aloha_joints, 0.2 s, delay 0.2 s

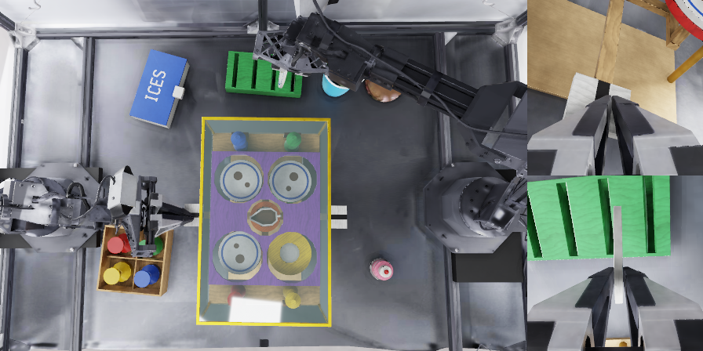R joints -33 23 -11 -7 66 70, 295 -51 143, 19 12 -98, -16 -98 -15, 6. L joints -5 -24 74 0 -23 -24, -21 151 135, -6 -89 -46, -92 -13 37, 0. Camera -2 -7 865, 9 1 -100, 0 -100 -1
[-0.088, -0.411, 1.284, -0.002, -0.401, -0.415, 0.00, -0.579, 0.401, -0.190, -0.117, 1.150, 1.222, 0.10]

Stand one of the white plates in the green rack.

[-0.088, -0.411, 1.284, -0.002, -0.401, -0.415, 0.00, -0.512, 0.530, -0.350, -0.252, 1.246, 1.229, 0.00]
